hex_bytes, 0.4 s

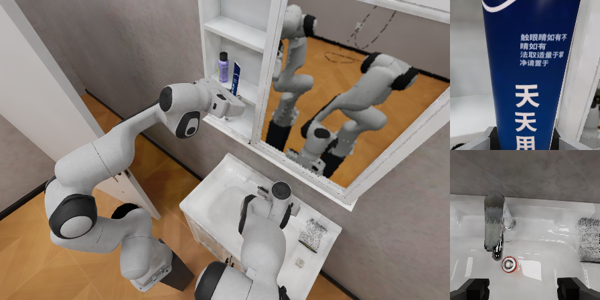R 250 990 414, 16 96 23, 82 0 -58, 54. L 36 529 642, 73 40 55, 60 -1 -80, 28. Camera 1224, 0 81 59, 100 0 0

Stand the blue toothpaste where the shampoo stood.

6F9A1A6767E87608694C35619098B8A2A6B46F2D1D
